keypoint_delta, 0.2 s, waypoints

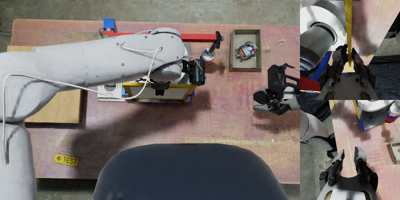R 314 823 134, -77 64 -10, 22 40 89, 30. L 29 831 190, 0 100 -4, -3 -4 -100, 10. Camera 1067, 0 98 17, 100 0 0

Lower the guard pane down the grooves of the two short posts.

R501501500500501503498497495 L499513500501501510500500490
